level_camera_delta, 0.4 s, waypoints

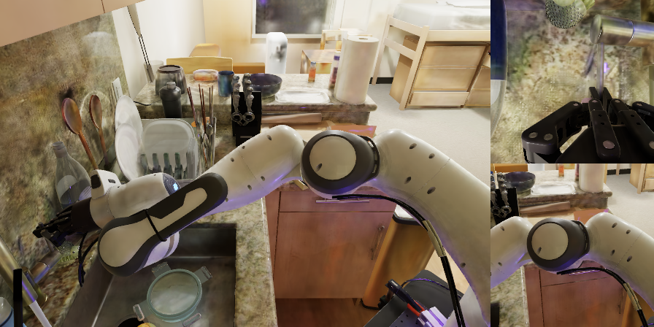R -470 508 494, -93 36 -1, 1 -2 -100, 10. Camera 656, 0 55 84, 100 0 0

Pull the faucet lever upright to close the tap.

R503499499502498498526
